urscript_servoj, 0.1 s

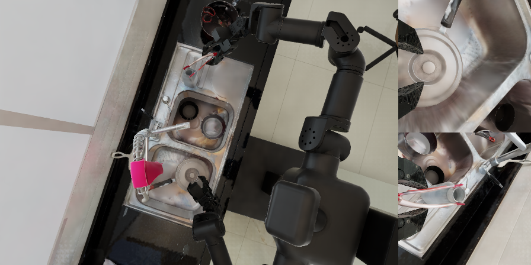R joints -26 -91 44 -89 -60 12 43, 461 -477 401, 48 46 -74, 69 -72 0, 32. L joints -12 42 -49 -116 57 51 29, 341 80 159, 43 -31 -85, -57 -82 0, 50. Camera 374 -100 1532, 2 -5 -100, -95 -30 0
servoj([-0.4612, -1.5956, 0.7727, -1.5478, -1.0404, 0.2122, 0.7583]) # right
rq_move(169) # right
servoj([-0.2110, 0.7413, -0.8559, -2.0203, 0.9875, 0.8872, 0.5074]) # left
rq_move(121) # left

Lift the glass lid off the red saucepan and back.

servoj([-0.4606, -1.5478, 0.7722, -1.4981, -1.0302, 0.2029, 0.7368]) # right
rq_move(255) # right
